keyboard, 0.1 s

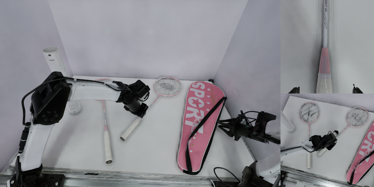R 438 612 463, -51 51 69, -35 -86 37, 26. L 10 584 519, 27 87 41, 84 -1 -54, 59. Camera 670, 2 66 75, 100 -2 0

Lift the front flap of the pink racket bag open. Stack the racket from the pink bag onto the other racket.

R> a4 f7 w2 x1 L> f9
